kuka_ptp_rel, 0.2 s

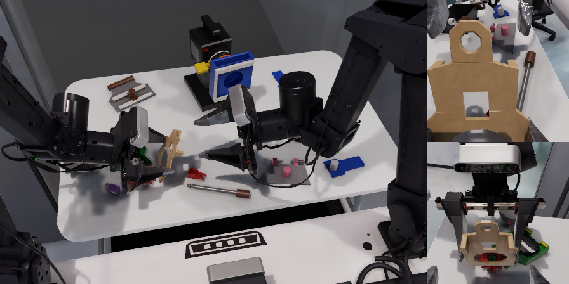R joints 33 106 23 71 -52 -21, 229 -2 121, 9 99 -15, 99 -6 15, 65. L joints -14 97 29 15 61 64, 241 76 77, 0 -93 -37, -99 6 -15, 69. Camera -271 78 698, 64 -12 -76, -19 -98 0

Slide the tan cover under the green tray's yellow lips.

R: GRIP(65.5)
L: PTP_REL {A1 0.02, A2 0.01, A3 0.00, A4 0.05, A5 0.01, A6 -0.25}
L: GRIP(57.9)
